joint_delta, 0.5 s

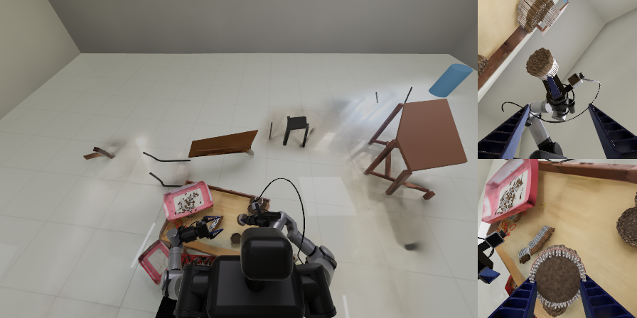R joints -29 -34 34 -115 -48 60 -52, 381 14 154, 39 64 -66, 34 -77 -54, 50. L joints -10 29 7 -62 124 89 69, 342 166 181, 35 -94 3, 62 26 74, 83. Camera -54 62 1333, 62 -1 -79, -1 -100 1

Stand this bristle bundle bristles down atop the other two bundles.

R392540549536614697574488 L500500500500500500500501
